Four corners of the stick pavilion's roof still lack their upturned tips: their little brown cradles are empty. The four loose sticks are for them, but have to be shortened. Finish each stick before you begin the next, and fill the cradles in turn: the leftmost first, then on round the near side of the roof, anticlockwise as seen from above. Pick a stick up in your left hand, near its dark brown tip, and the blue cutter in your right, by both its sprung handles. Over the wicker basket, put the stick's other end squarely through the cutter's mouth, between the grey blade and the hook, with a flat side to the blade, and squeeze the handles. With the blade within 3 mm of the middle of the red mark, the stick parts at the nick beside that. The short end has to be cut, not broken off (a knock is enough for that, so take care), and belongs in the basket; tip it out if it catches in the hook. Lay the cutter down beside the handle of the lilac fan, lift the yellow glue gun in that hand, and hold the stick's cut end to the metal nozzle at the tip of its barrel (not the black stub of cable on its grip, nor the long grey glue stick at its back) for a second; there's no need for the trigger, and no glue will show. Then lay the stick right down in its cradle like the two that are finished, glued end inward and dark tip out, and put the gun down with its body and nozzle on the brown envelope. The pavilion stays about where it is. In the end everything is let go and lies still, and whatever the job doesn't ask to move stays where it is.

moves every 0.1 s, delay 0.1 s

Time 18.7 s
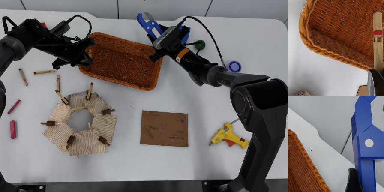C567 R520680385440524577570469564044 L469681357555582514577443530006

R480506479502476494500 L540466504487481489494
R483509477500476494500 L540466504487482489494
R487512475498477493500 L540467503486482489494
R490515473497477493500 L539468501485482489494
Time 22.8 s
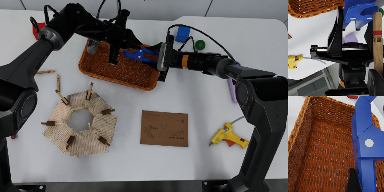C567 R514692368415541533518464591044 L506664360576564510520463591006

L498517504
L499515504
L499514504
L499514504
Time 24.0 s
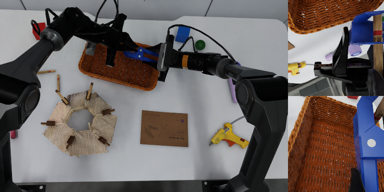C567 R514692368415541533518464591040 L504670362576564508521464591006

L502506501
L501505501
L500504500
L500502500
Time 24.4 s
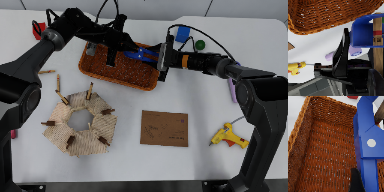C567 R514692368415541533518464591040 L504672363577564508521464591006

hold
hold
R500500500500500500494
R500500500500500500494
hold
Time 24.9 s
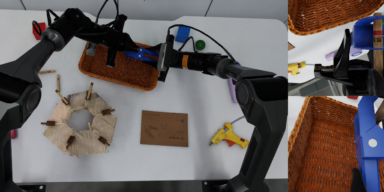C567 R514692368415541533518464591037 L504672363577564508521464591006

hold
hold
hold
R500500500500500500490
R500500500500500500490
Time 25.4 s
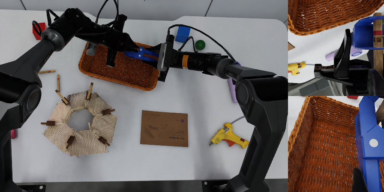C567 R514692368415541533518464591033 L504672363577563508521464591006

R500500500500500500494
hold
hold
hold
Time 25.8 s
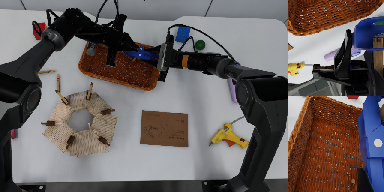C567 R514692368415541533518464591029 L504672363577563508520464591006

hold
hold
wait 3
R500500500500500500512
R500500500500500500512
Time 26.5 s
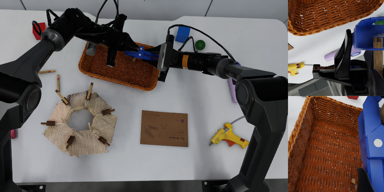C567 R514692368415541533518464591036 L504672363577563508520464591006

R500500500500500500505
hold
hold
hold
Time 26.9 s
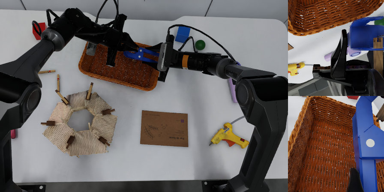C567 R514692368415541533518464591042 L504672363577563508520464591006

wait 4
L501496498
L503493496
R508500500 L504487493
R515500499 L505481491
R526500499499504500500 L507479488502502500494
R532501497498507500500 L508481486504504500494
R539503500496514500500 L505488483508508501494
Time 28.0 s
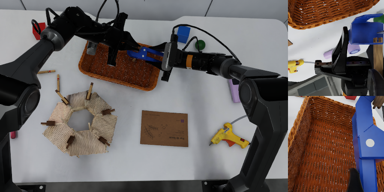C567 R518690367414539534519464591043 L506668361577563508520463591006

R545505504494520500500 L501494483511511502494
R551507510492526499500 L498499482514515502494
R557508514491531499500 L495501481516517502494
R563511516490534497500 L494503480517518503494
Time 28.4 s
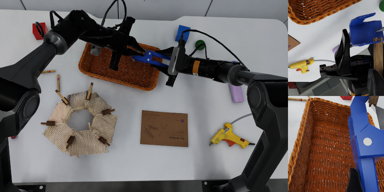C567 R523689362416538540529469591043 L509667356577563506534451580006

R571514519488537497500 L492506479516519504494
R578516520487540497500 L490508479515519504494
R570516520489534497500 L487506486510512503495
R573516519488535497500 L486508485509512504495
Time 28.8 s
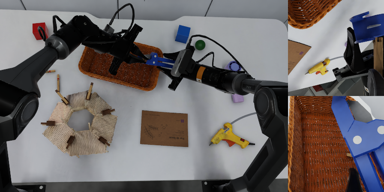C567 R537692364432545558553476581044 L509668350577564503549439562006

R557511507490529499500 L492507483512515503494
R538511491490523500500 L498502481517519501494
R536514486489521500500 L501499479519520500494
R537516485489522499500 L502499479519520500494
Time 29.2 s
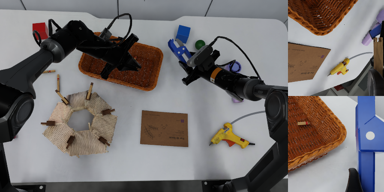C567 R554694366452551571576484563044 L506672345574567498561434545006

R539517483489522499500 L504499479519520500494
R538518481488521499500 L504499481520520499494
R538519479488521500500 L504499482520520498494
R536520477487521500500 L504500482519519498494
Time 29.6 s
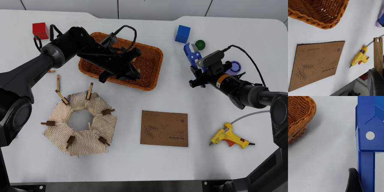C567 R566699361470560574590491543044 L507674338572569493569430517006

R535521475487520501500 L504500483519519498494
R534522473487520501500 L505499483519519498494
R532523471487519501500 L505499483519519498494
R530524470486519502500 L505499483519519497494
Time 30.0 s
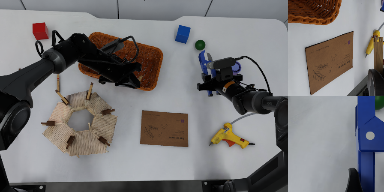C567 R578705354487569572598497521044 L507675333570570491569429488006

R524529473488516502500 L504499483519519497494
R519533476489513501500 L504499484518519497494
R511528482492507500500 L504497489513513497494
R505528487494503500500 L505497489513512497494
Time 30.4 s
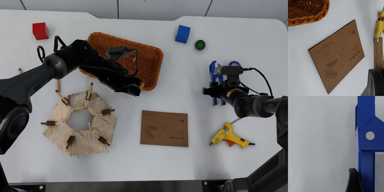C567 R585712348497576565600500503044 L508677327569571488563432463006

R502527491497501500500 L505497489513512497494
R500524493 L505497490512511497494
R499519494 L504498488513513497494
R499515494 L504498488514514497494
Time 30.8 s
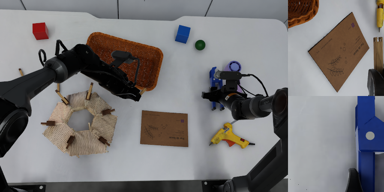C567 R586718347498576564600501502043 L508678324568572487558436449006

R498512493497498500500 L504498489512512497494
R498510493497498500500 L505497491511511497494
R498508493497498500500 L505497492510510497494
R497507493497498499500 L506497491510511497494
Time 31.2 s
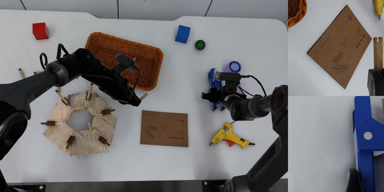C567 R586720347499576565600501501043 L508679320567573485547443433006

R497507494497498499500 L505496494508507498494
R497507493497498500500 L506495495507506498494
R498506494 L508495497507506498494
R498505495 L508495498506505498494
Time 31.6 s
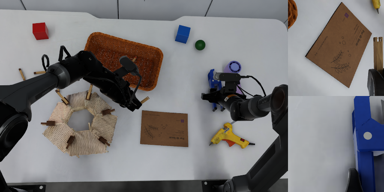C567 R586720347498577564600501502043 L509679318566573484542446427006

R498503496 L508494500504503498494
R499503496 L506494502503501499494
R499503496 L506494502
R499503496 L505496501
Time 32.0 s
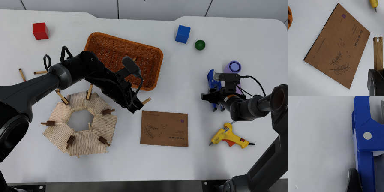C567 R586721347498577564600501502043 L510679317566573484539448424006

R499503496 L504496501
R499503497 L504496502
R499502498 L504496502
R500501498 L503497502
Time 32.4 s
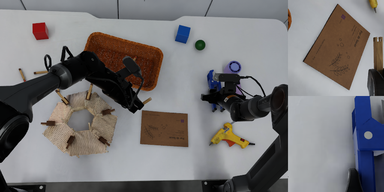C567 R586721346498577564600501503043 L511679318567573485539449423006

R500502498 L502498501
R500502498 L501498501
hold
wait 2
R500501499500500500521
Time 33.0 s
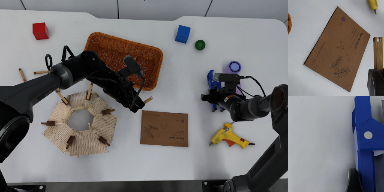C567 R586721346498577564600501503043 L511678318567573485538449423006

R500501499500500500521
R500500501500500500509
R501497504
R501497503
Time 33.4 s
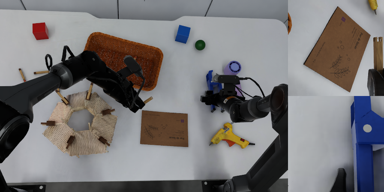C567 R585722345497578562600501503063 L511678318567573485538449423006

R501497503
R501491502
R501485501
R502471498501500498500
R503459497502499497500
R507452492501496493500
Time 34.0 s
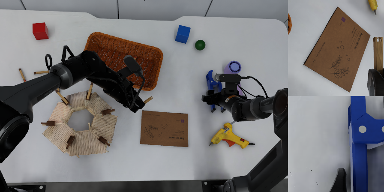C567 R586716343499579561600499503063 L511678318567573485538449423006

R510451488500494489500
R515456484498491485500
R518462481497489482500
R518468478495487481500
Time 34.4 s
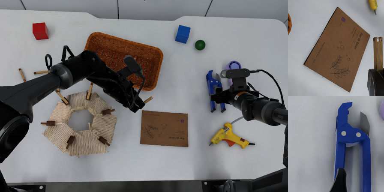C567 R591701339505580560598486511063 L511678318567573485538449423006

R517471477493485481500
R514475475491484483494
R512478475490484485494
R509482476489484488495
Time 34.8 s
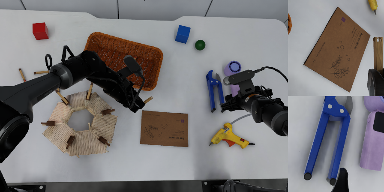C567 R597695330511584553591470529059 L511678318567573485538449423006

R508483478489484489500
R505486479488484491500
R503489479488483493500
R501493480487483495500
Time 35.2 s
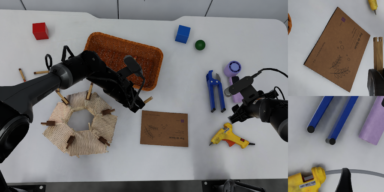C567 R600691320512591539578467553056 L511678318567573485538449423006

R500495480486483497500
R498498482486484499500
R497499483486485501500
R498499491492490501500
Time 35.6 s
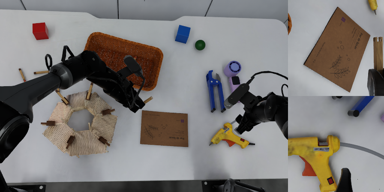C567 R600691312508597523565477572056 L511678318567573485538449423006

R497501492492491503495
R497503493492491503495
R497503494491491503500
R498502496494494502500
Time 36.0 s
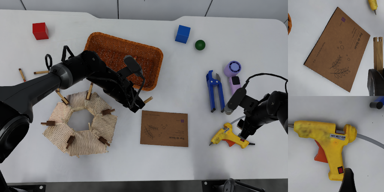C567 R599693308504599512557488581052 L511678318567573485538449423006

R498501498496495502500
R498501499496495503500
R498501499496495503500
R498501499496496503500
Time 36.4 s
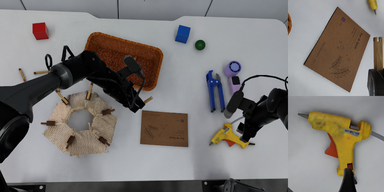C567 R598694305501600505552495585052 L511678318567573485538449423006

R498501499496496503500
R498501500497496502500
R499500502499498502500
R500499504
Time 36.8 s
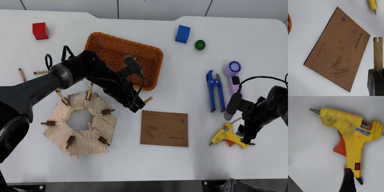C567 R598695304499600500549501587052 L511678318567573485538449423006

R501498505
R501498505
R500498505
R500498504
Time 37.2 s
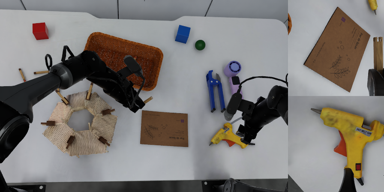C567 R598695304498600500549501587052 L511678318567573485538449423006

R500499503
hold
hold
hold
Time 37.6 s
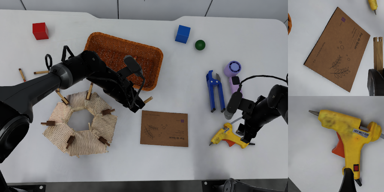C567 R597695305498600500549501587052 L511678318567573485538449423006

hold
R504506497
R508512493
R514522487
R517530482
R518531482
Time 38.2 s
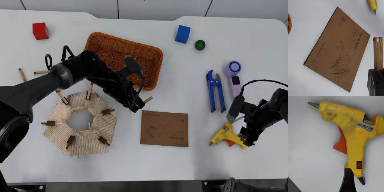C567 R601699302497600499550502587052 L511678318567573485538449423006

R515532485
R512530489
R509527491
R505519494
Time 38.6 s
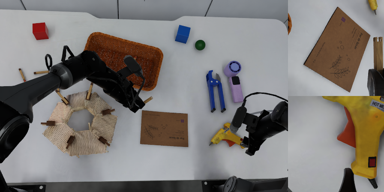C567 R607710297497600499549502587052 L511678318567573485538449423006

R501517496
R498515498
R497515499
R497513499
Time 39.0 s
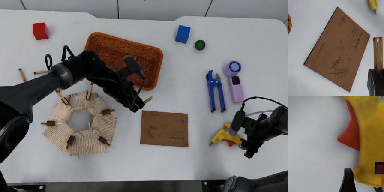C567 R607714297497600500549501587052 L511678318567573485538449423006

R497511499
R497508498
R497508498
R496509498
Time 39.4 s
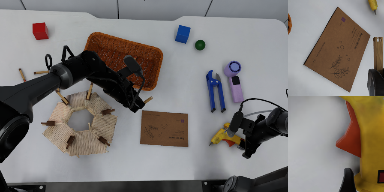C567 R607717297497600500549501587052 L511678318567573485538449423006

R496509498
R496506498
R496504498
R496502498
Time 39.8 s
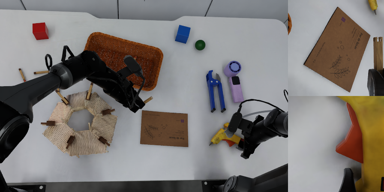C567 R607719297497600500549501587052 L511678318567573485538449423006

R496502498
R496502498
R497502498
R498501498
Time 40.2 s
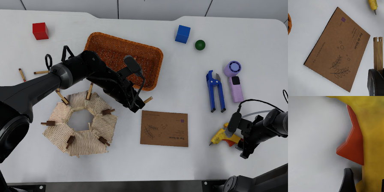C567 R607719297497600500550501587052 L511678318567573485538449423006

R499501499
R499500499
hold
hold
